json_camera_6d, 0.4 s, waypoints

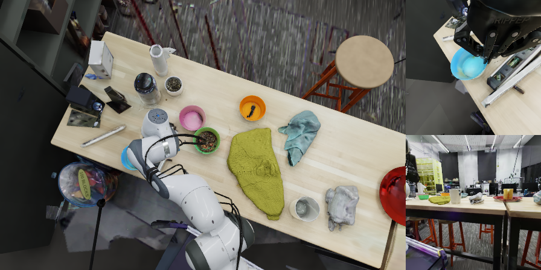R -246 72 1449, -26 41 87, 82 -38 42, 5. Camera 1472, 0 -23 -97
{"arm": {"position": [-0.246, 0.072, 1.449], "rotation": [-0.500, -0.833, 0.235, 0.824, -0.376, 0.423], "gripper": 0.005}}

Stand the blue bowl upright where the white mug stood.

{"arm": {"position": [-0.252, 0.063, 1.453], "rotation": [-0.510, -0.836, 0.203, 0.813, -0.392, 0.430], "gripper": 0.030}}
